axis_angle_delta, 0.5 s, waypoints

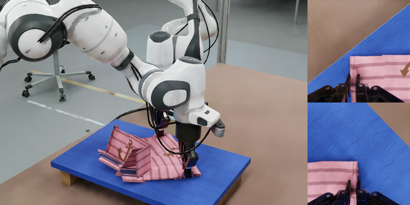R 355 -17 115, 0 0 -100, 77 -63 0, 11. L 146 129 114, 0 0 -100, 85 -53 0, 11. Camera 1003 -1040 892, -55 72 -42, 80 60 0

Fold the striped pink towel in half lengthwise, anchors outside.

right position: -0.3 -0.1 2.3; gripper: 0.0
left position: -0.6 0.1 2.4; rotation: -0.93 -0.36 0.07 0.2; gripper: 0.0
